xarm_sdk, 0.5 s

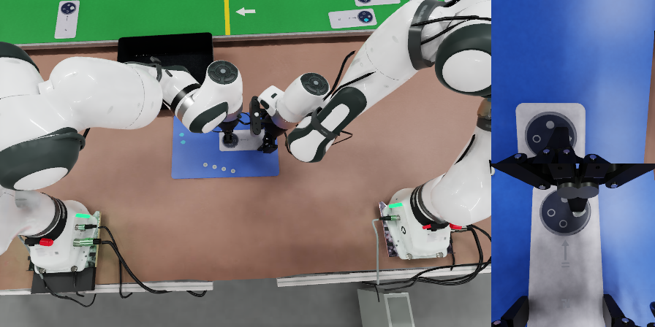R 256 -73 9, 0 34 -94, 100 1 0, 73. L 269 31 28, -1 1 -100, 100 0 -1, 1. Camera -158 -8 1029, 31 -1 -95, -4 -100 0
right.set_servo_cartesian([255.8, -73.2, 9.0, 179.8, -20.1, 90.7])
right.set_gripper_position(696)
left.set_servo_cartesian([268.7, 31.4, 27.9, -179.7, -0.8, 90.1])
left.set_gripper_position(7)

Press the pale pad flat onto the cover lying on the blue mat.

right.set_servo_cartesian([255.7, -73.1, 9.0, 180.0, -20.1, 90.6])
right.set_gripper_position(565)
left.set_servo_cartesian([270.2, 27.3, 17.9, -179.8, -0.3, 90.0])
left.set_gripper_position(2)
